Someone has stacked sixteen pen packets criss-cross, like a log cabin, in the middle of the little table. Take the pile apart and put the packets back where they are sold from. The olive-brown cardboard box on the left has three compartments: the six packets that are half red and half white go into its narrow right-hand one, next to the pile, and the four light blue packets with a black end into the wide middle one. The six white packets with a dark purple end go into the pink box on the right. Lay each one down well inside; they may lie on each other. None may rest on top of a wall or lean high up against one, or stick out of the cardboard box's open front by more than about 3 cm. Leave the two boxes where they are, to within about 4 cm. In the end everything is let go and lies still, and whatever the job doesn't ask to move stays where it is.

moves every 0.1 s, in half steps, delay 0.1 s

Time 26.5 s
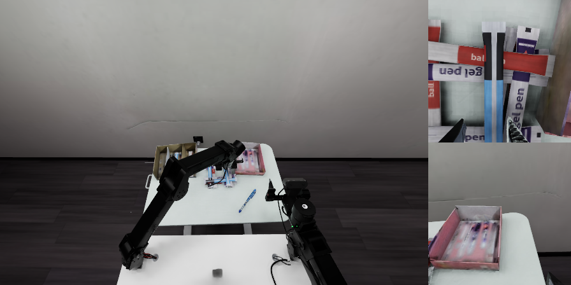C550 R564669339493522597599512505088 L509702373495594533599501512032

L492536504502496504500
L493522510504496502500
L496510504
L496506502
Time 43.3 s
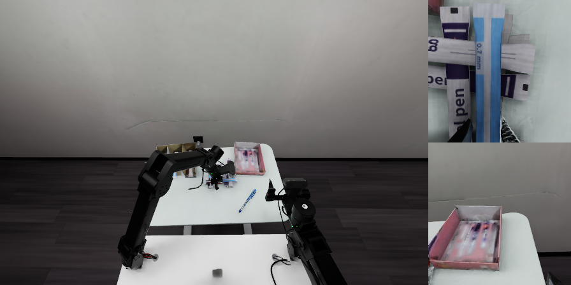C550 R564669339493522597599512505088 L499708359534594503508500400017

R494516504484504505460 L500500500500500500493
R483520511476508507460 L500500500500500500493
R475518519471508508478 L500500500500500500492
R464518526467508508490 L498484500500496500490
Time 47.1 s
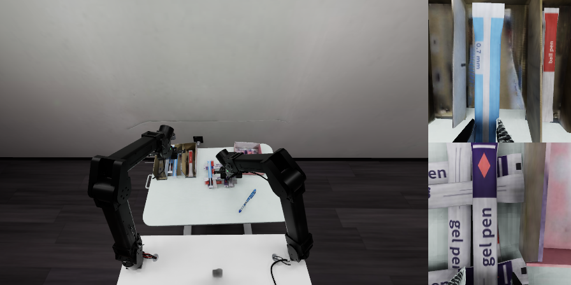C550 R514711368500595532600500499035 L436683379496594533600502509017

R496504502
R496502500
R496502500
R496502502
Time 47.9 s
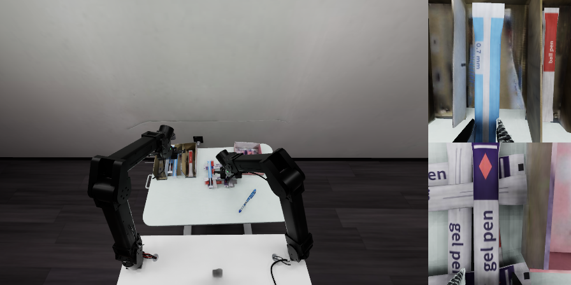C550 R514711368500595533600501499035 L436683379496594533600502509017

R498502500500500500475 L497528510494500500490
R502502498500500498485 L494566526488500499490
R504502498500500498493 L492594538486500499490
R504502498500500498493 L494598538484500497490
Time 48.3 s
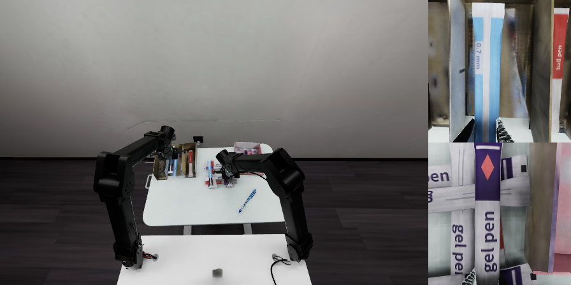C550 R513711369499594533600501499017 L435690382495596529599502510017

R504502498500500498493 L496586534486502497490
R502484498 L501558524490502495490
R500466498 L501542512492502498490
R504426502500502498490 L504524504
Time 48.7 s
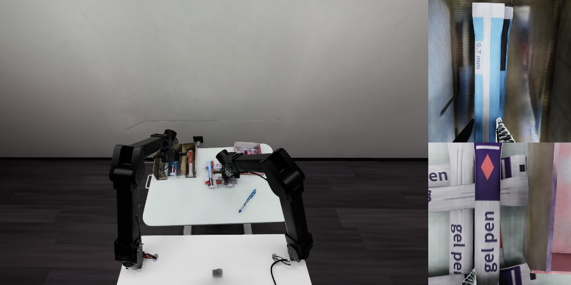C550 R514711368500595532600500499017 L433705388496598522599502510017

R501392512 L502516498
R542398531504504502490 L502510498498502498514
R586428537500506502490 L502510498498502498505
R618468545498506500490 L502510496
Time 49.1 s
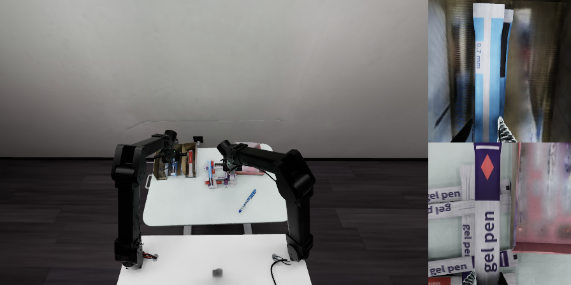C550 R518696371501595533600501496017 L433706389496598521599502510022

R614488545500502500490 L504510496
R578498533 L504494496
R549498525504496504490 L504476496
R513494515504496504490 L514434493502502500500
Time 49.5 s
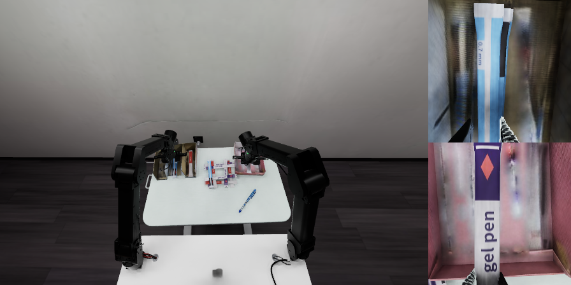C550 R540695379504595530600499491017 L433705388496598520599502510022

R497490510504496504490 L527398490506502500500
R492490508504498504490 L559386483512502501512
R492490508504498504490 L584398473512502501512
R494488508504498504490 L609442460508500500507
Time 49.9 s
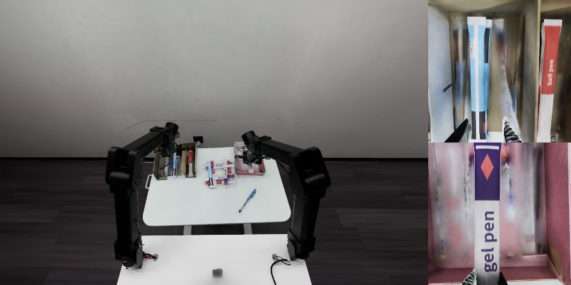C550 R541695379503595530600499492017 L441688387496596527600501508029

R494488508 L621474457508498502500
R494490506 L623512457506498502500
R496492504 L621534459506498500500
R498496502 L610556466506496500500
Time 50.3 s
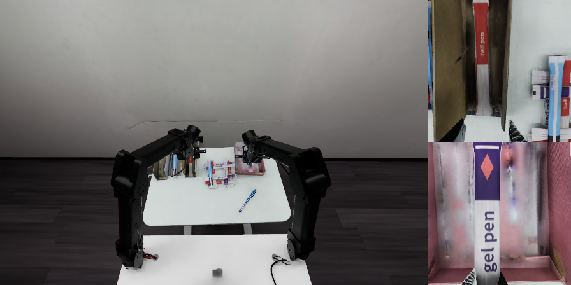C550 R540694380502595531600501492017 L467685378497595532600501506032

L606574468504496502500
L586582477
L565582484
L532568498504496500500
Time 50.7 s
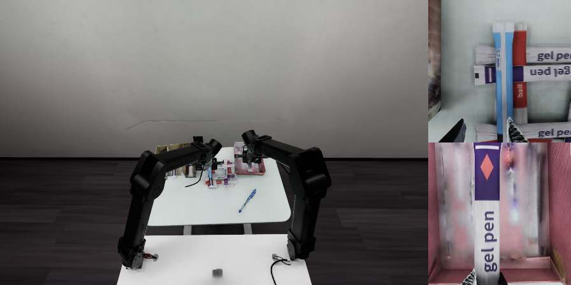C550 R540694380501595532600501492017 L484699372496595532600502506032

L508558502
L500538504
L498524504
L498510504
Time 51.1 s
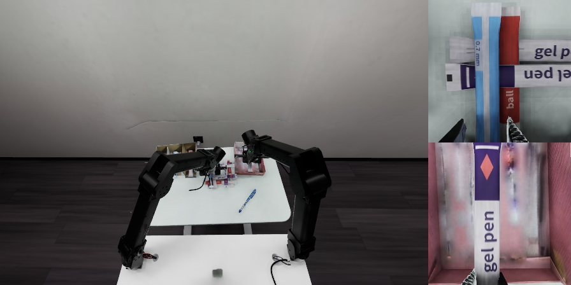C550 R540694380501595532600501492017 L486708372496594533600502507032

L496506502
L496504500
L496504500
L496504500
L496504500
L496504500
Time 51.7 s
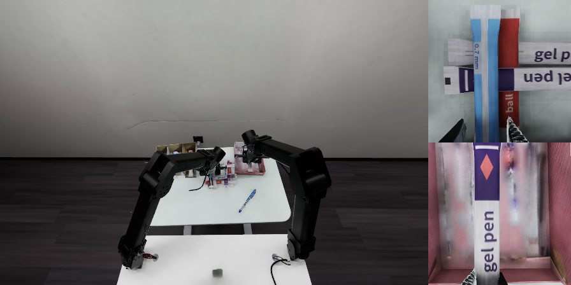C550 R540694380501595532600501492017 L486709372496594534600502507032

hold
hold
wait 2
R511500515 L500502498500500500476
R520498529500498500490 L500502500500500500476
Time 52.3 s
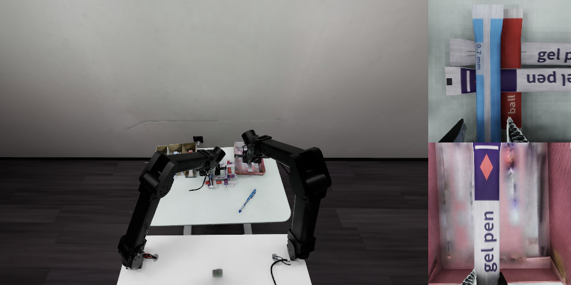C550 R540694380501595532600501493017 L486709372495594534600502507028

R528530540 L502500500500500500486
R534564538498496498490 L502500500500500500492
R521592523 L502500500500500500493
R509596513 L502500500500500500493
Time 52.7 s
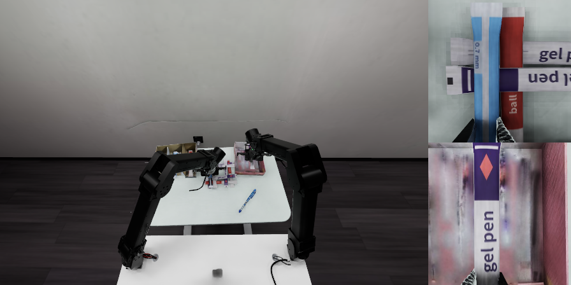C550 R545702387501595532600501494017 L486709372495594534600503508017

R500576504 L500482500
R498550502 L498462500
R500526504 L472424504
R500518502 L445392509
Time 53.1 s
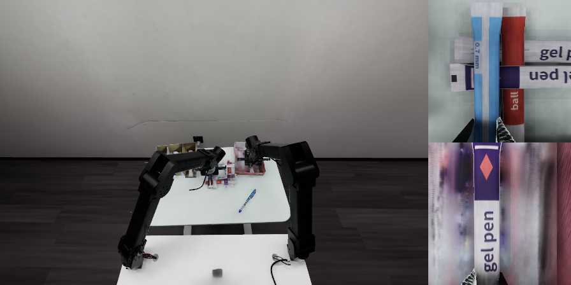C550 R545712388500594533600501495017 L485706372494594533600504508017

R502514498498500500514 L407392515
R502512496498500500506 L381414513498500500490
R502510496 L365444510
R502510496 L363456512
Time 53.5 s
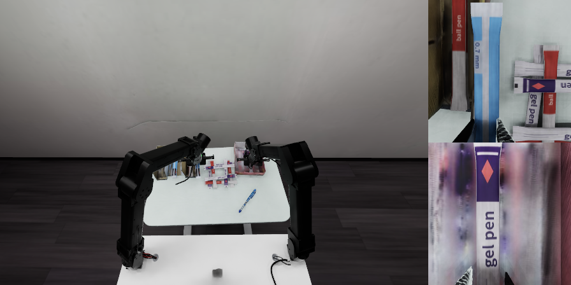C550 R545713388500594533600502495024 L466688376494594534599503511017

R502498496496496500500 L367472514498504498490
R500486496496492500500 L373480515
R488470495498466498500 L407490511
R476458497500442500500 L441492509502506498490
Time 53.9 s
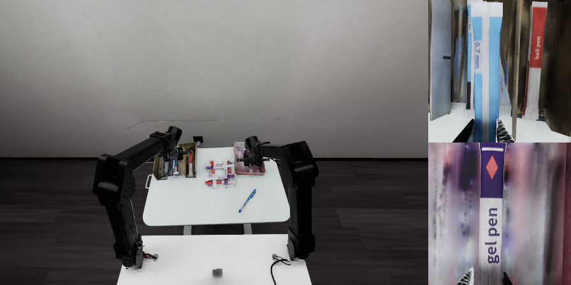C550 R544711387498595532600501503023 L438684378493594532599504512017

R462448498500424500500 L482494505502506496490
R452448493500418500500 L498492504502504496490
R443452489498416498512 L506492502
R437456486498414498512 L506492502
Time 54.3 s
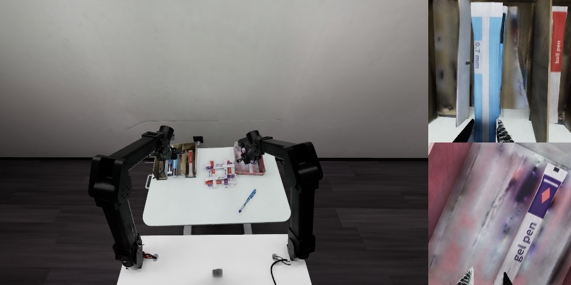C550 R537703388485595529590502543025 L435684379494595532599503511017

R427464486498414500508 L506492502
R423476481496414500500 L506492502
R417488477494416500500 L504494502
R409494477494416500500 L502496502
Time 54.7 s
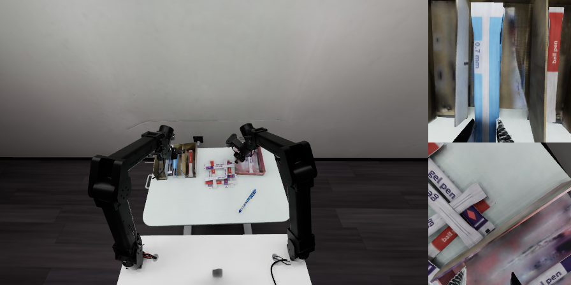C550 R523695387472594518556501583034 L435683379495594533599502510017

R401514476496416500500
R397530474496416500500
R413560475494432500500
R435578478494450500500
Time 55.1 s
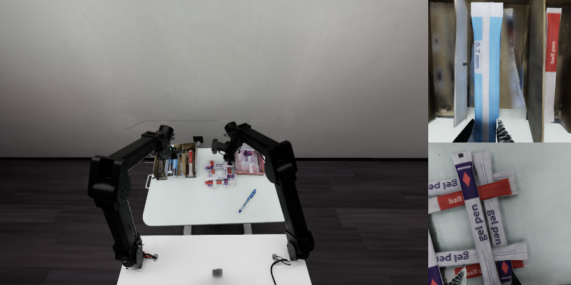C550 R504698385467595501508502600034 L435683379495594533600502510017

R469574486496474500500
R490560493498490500500
R498536500
R500524498
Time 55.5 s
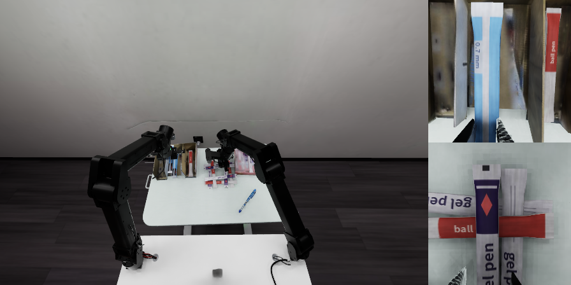C550 R498710383469595495491503600034 L435683379495594533600502510017

R502512496
R500508496
R500506496
R502506496
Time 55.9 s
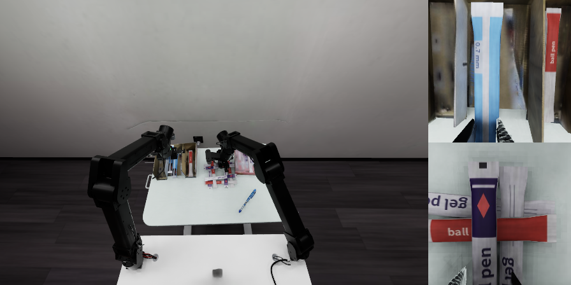C550 R498712383468595495491502600034 L435683379495594533600502510017

R502506496
R502504496
R500502496
hold
hold
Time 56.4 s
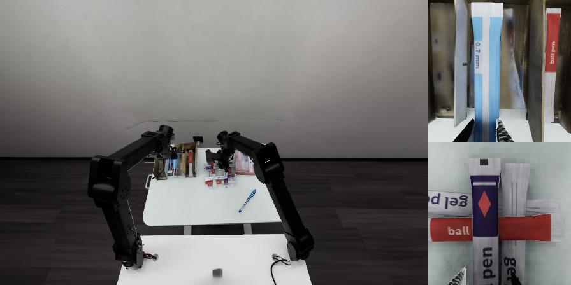C550 R498713383469595494491503600034 L435683379495594533600502510017

hold
hold
hold
R500500500500500500475 L500514506
R500502500500500500475 L497528510496502500490
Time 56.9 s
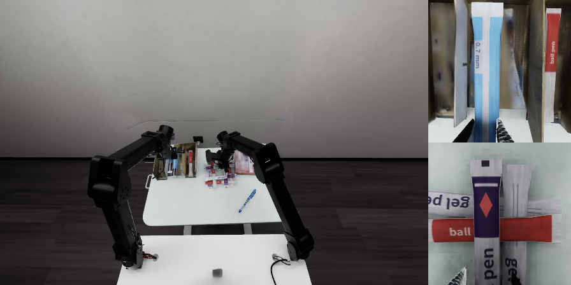C550 R498713382468595494491504600030 L435683379495594533600502510017

R500502500500500500485 L494564526492502500490
R500502500500500500493 L492596534488502499490
R500502500500500500493 L492600536488500499490
R500502500500500500493 L494586534490502499490
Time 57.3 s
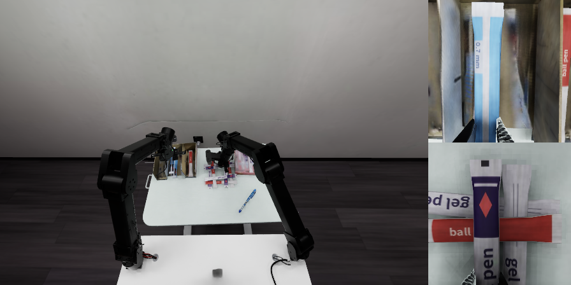C550 R498713382468595494491504600017 L435695384496596529600502509017

R498488500500506500490 L497560524
R498476500500512500490 L497544512496500500490
R496462500500538500490 L498526504
R494450502502560500490 L500518500
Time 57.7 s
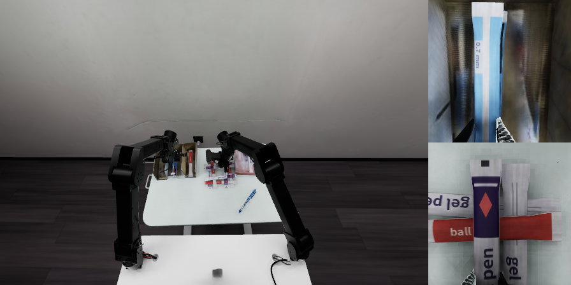C550 R498712382468595494497505600017 L434705388496597526600502508017

R494448506504576500490 L498512498498500500514
R500454508504584500490 L498512496498500500505
R512462509502588500490 L498512496
R519464509504590500490 L498512496
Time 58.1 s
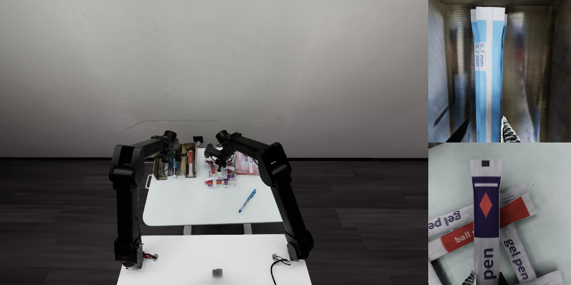C550 R499704381471595510546504589017 L434705389497596526600501508022

R530464508504590498490 L498498492
R538464506504590498490 L498482492
R556466505504590500490 L500454464504504500500
R572468504506590500490 L504430438512506501500
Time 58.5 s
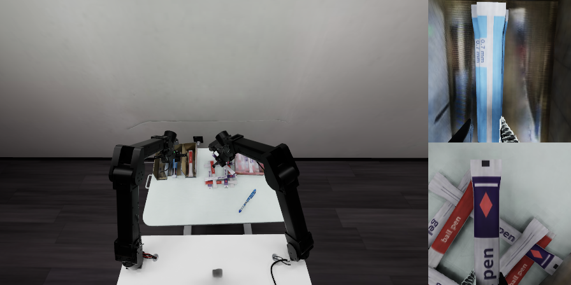C550 R505699381482596524585502553017 L433703386497597525600502508022

R600472504506586498490 L505424420514508501512
R624474503506584498490 L507430416512508501512
R636480502506566498490 L504452434506506502507
R630482502506548498490 L501468456504504502500
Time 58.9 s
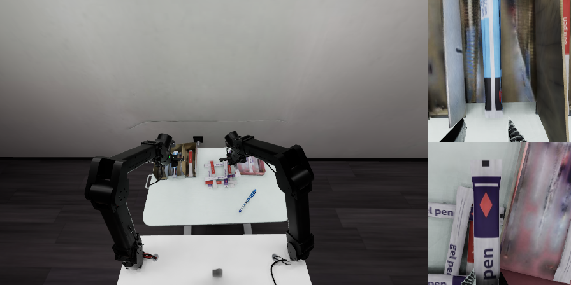C550 R526696379496596529600502507017 L435688372499594534600500503032

R596486504506526498490 L497492476
R564490504506512498490 L497500488
R528492504506504498490 L498504494
R510492505 L498504494
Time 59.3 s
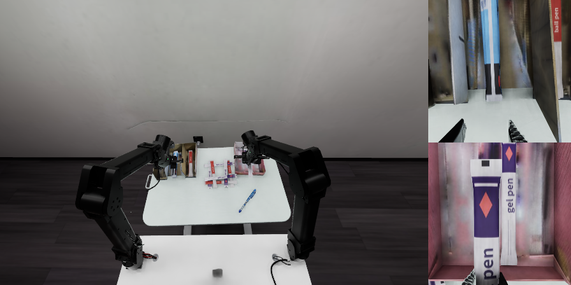C550 R539695379500595530600502494017 L435687369499594534600500502032

R502492506 L498504496
R502492506 L498502496
R502492504
R504494504
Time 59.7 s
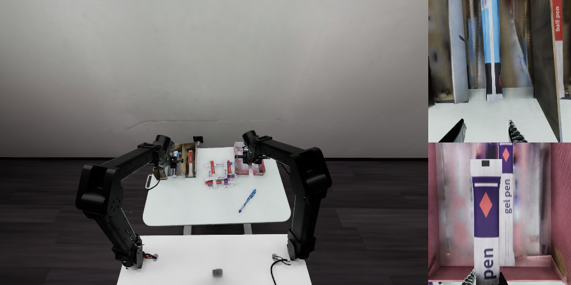C550 R540694379500595531600502494017 L435687369498594534600501502032

R504496502
hold
hold
hold
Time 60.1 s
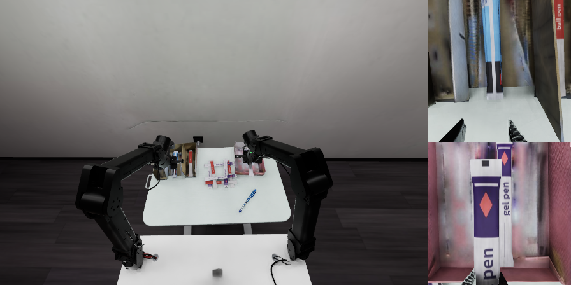C550 R540694379501595532600501494017 L435687368498594534600501502032

hold
R495500512
R493500524
R487506551
R484518569
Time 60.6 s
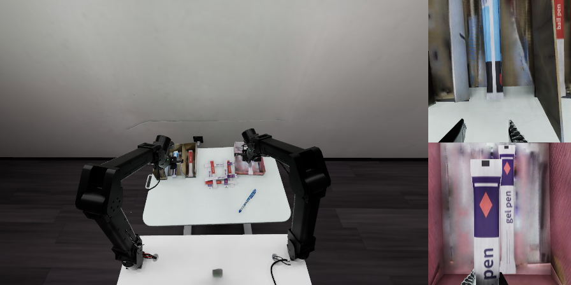C550 R539693383500594533600502494017 L435687368498594534600501502032

R488548561
R493576544
R499586522
R497580514
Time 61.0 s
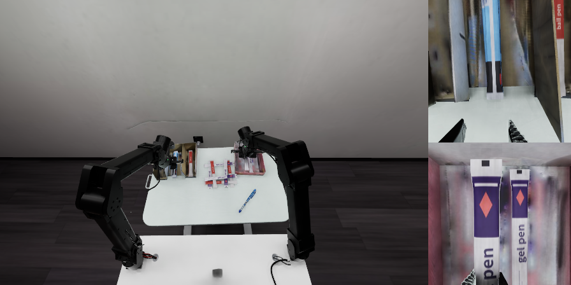C550 R537705393501595531600501494017 L435687368498594534600501502032

R498558508
R500546504
R500528502
R500518502
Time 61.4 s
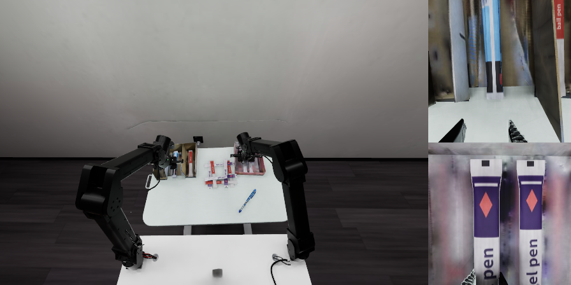C550 R536713394501595532600501494017 L435687368498594534600501502032

R502512500500500500514
R502510498498500500505
R502510498
R502508498
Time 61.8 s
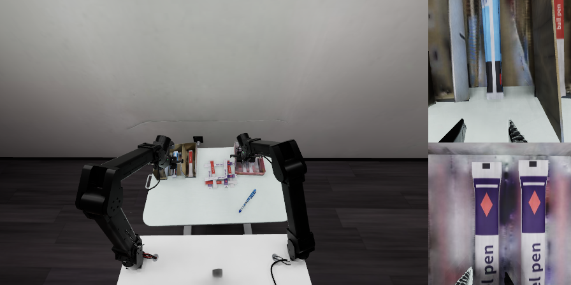C550 R536714394501594533600501494024 L435687368498594534600501502032

R502490498
R500472498498498500500
R492434492498482500500
R483400487500466502500
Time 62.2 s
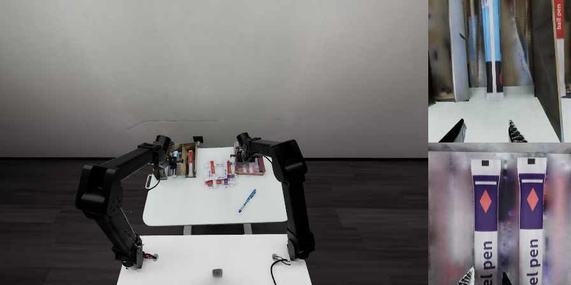C550 R536711393501595531600500496022 L435687368498594534600501502032

R460400472500442502513
R444420457500424502513
R433458442496414500508
R429480440496412500500
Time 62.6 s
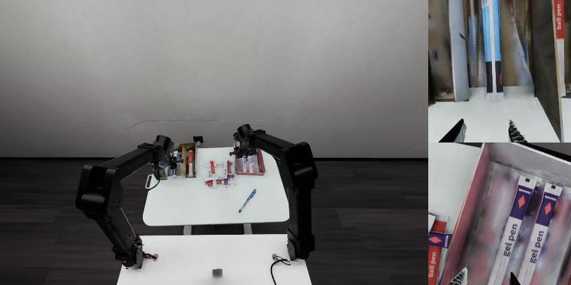C550 R528693388487594530593501537034 L435687368498594534600501502032

R429502440496412500500
R429514440498412500500
R429526440498412502500
R429534442498412502500
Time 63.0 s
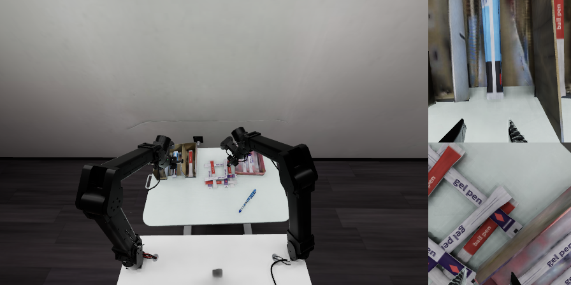C550 R517694379475595520565501576034 L435687368498594534600501502032

R433548444498412502500
R437554444496412502500
R447546455498416504500
R456540463498420504500
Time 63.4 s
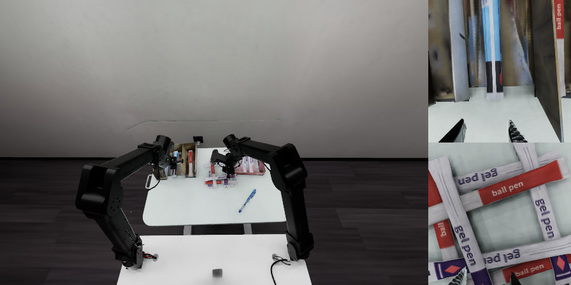C550 R504704369469595501511502599034 L435687368498594534600501502032

R475542477498450502500
R489548485496478502500
R496538492496494504500
R496526494496498504500
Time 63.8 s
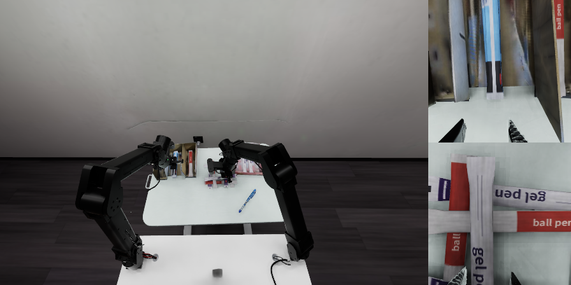C550 R501711367469595495489502599034 L435687368498594534600501502032

R494510494
R496504494
R496504492
R496504492
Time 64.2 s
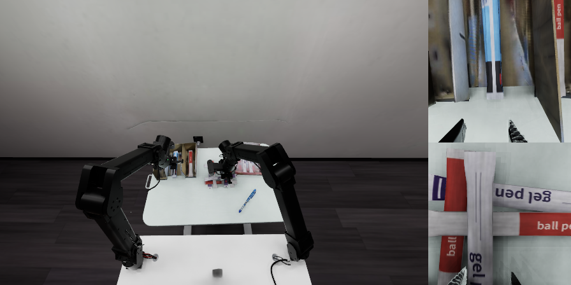C550 R501712367469595495489502599034 L435687368498594534600501502032

R496504492
R496504492
R498502494
R500502496
hold
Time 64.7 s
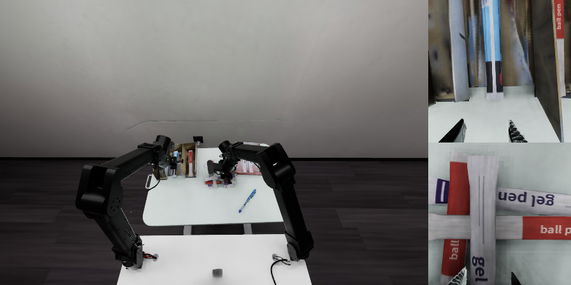C550 R501713366468594493489503599034 L435687368498594534600501502032

hold
hold
hold
R500500500500500500476
R500500500500500500476
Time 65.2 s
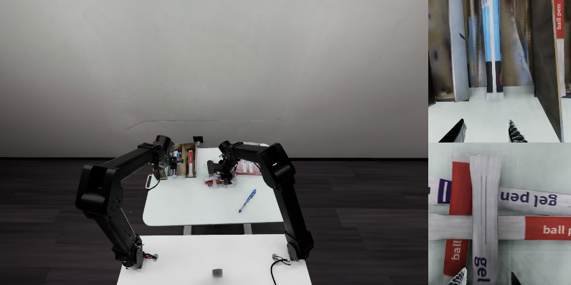C550 R501713366468594493489504599029 L435687368498594534600501502032

R500500500500500500485
R500500500500500500493
R500500500500500500493
R500500500500500500493
R500484498500504500490
R500470496500508500490
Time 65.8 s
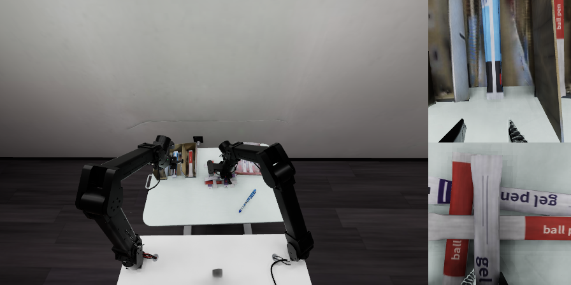C550 R501713366468594493489504599017 L435687368498594534600501502032

R510450495500536500490 L512490501
R522436497502562500490 L524482501
R543442511504580498490 L566474506500496500500
R557452523504588498490 L600474508500490500500
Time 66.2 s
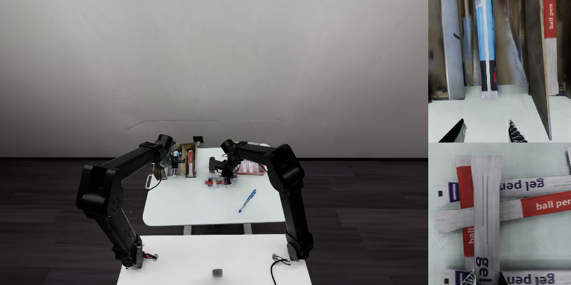C550 R504705364467595499512505599017 L438685369498594534600502502032

R576464533504592498490 L628490508498488500500
R586466537504592500490 L630506506498486500500
R594470542504592500490 L628524506498486502500
R600472544504592500490 L626534507498486502500
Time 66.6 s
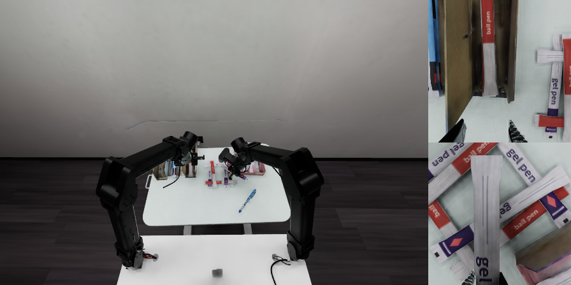C550 R518699368473595516562504578017 L463683371497594534600502505032

R604478544504592498490 L616558509498488502500
R604480542504592498490 L608574508500488502500
R594482540504588498490 L580592507500490502500
R586484535504584498490 L558600505502492500500
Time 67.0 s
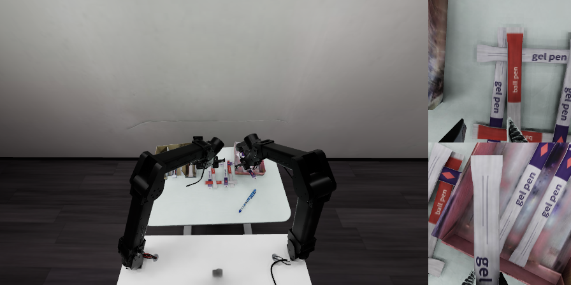C550 R539696375490595529596502527017 L487697371494594532599503510032

R559486526504564498490 L525584510502494500500
R537490518504546498490 L509562511
R517494511504524498490 L502534508
R510496507504512496490 L498524506
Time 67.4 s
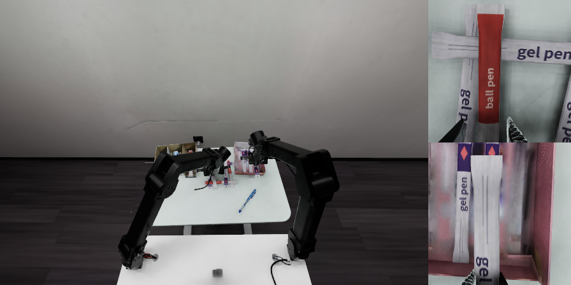C550 R546694378498595531600503498017 L491709372493594532599503512032

R506496506504506496490 L498514504
R506496506504504496490 L498508504
R506496506 L496506502
R506496506 L496506502
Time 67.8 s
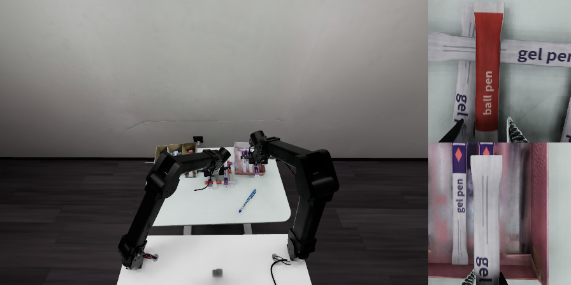C550 R547694378499595531600502495017 L491710372494594533599502513032

R504496506 L496506502
R502496504 L496504502
L498504502
hold
